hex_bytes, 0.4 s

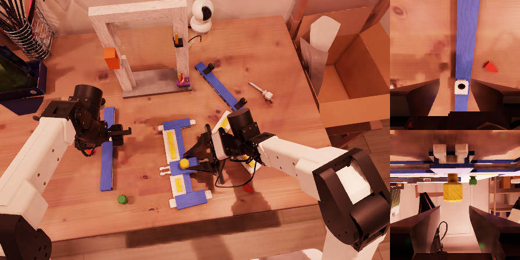R -14 684 205, -92 35 -20, 20 -2 -98, 39. L -253 687 262, 0 99 14, -99 1 -12, 48. Camera 752, 0 91 40, 100 0 0

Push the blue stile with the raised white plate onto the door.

7FD7FA8078008008009147E28828687F57E6812730
